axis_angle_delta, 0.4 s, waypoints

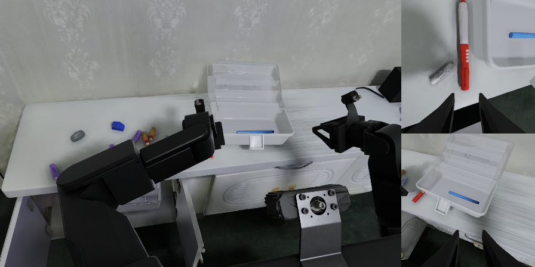R 507 -286 516, 77 28 -57, 34 -94 0, 29. L 582 -13 390, 33 -34 -88, -14 -94 31, 31. Base. Camera 81 193 1022, 64 -22 -73, -20 -97 12

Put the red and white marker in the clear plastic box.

right position: 0.0 0.0 0.0; gripper: 3.0
left position: 1.3 -1.4 -4.7; rotation: 0.27 0.79 0.56 1.8; gripper: 3.1
base: 0.0 0.0 0.0
